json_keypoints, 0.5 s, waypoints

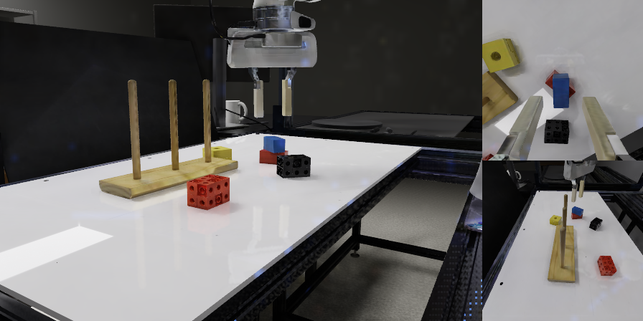R 477 -120 117, 0 -3 -100, -62 -78 2, 51. Camera 31 704 190, 53 -82 -20, -84 -54 0
{"arm": {"points": [477.4, -116.5, 237.1, 499.4, -91.9, 116.4, 455.2, -147.7, 118.0]}}

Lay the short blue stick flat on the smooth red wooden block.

{"arm": {"points": [467.1, -110.5, 237.3, 488.8, -82.6, 117.1, 444.1, -139.2, 117.6]}}
